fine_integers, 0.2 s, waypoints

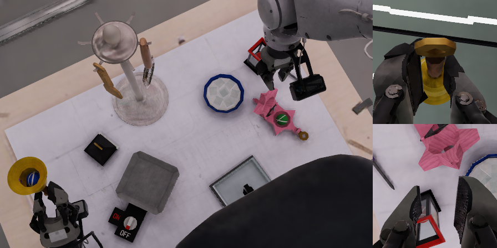R 391 -294 137, -31 8 -95, 8 100 6, 31. L 377 261 241, 91 -17 37, 18 98 1, 14. Camera 195 35 1134, 19 -10 -98, -45 -89 0
39068,-29389,13680,-1007,-28202,-987,3062,37729,26102,24097,1121,11876,-1553,1359

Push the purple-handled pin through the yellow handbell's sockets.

38112,-31227,12796,-12,-28646,-871,3000,37725,26104,24090,1130,11881,-1549,0
